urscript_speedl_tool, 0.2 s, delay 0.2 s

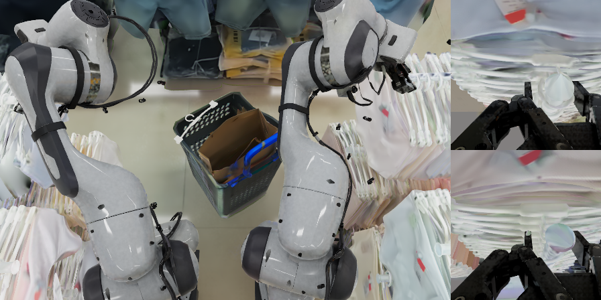R 424 712 574, 70 72 3, -4 0 100, 47. L -479 709 518, -69 72 -3, 4 0 -100, 47. Camera 1996, -1 88 48, 100 1 0

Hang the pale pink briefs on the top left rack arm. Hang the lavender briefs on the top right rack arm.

speedl(in_tool([0.012, 0.003, -0.033, 0.00, 0.00, 0.00]), a=5) # right
rq_move(237) # right
speedl(in_tool([0.004, 0.002, -0.024, 0.00, 0.00, 0.00]), a=5) # left
rq_move(235) # left
